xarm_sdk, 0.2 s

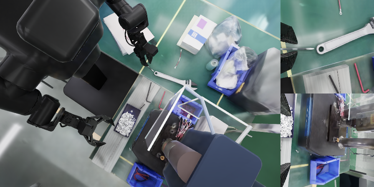R 268 -234 177, 81 10 -57, 13 -99 1, 95. L 188 246 48, 42 -7 -90, -15 -99 0, 17. Camera 343 -85 1038, -9 14 -99, 84 55 0
right.set_servo_cartesian([267.6, -234.0, 176.6, 178.9, -54.9, 8.6])
right.set_gripper_position(850)
left.set_servo_cartesian([188.4, 245.6, 47.6, 179.9, -25.4, -8.9])
left.set_gripper_position(156)

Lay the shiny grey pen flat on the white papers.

left.set_servo_cartesian([189.9, 244.7, 34.4, 179.9, -25.1, -8.9])
left.set_gripper_position(165)
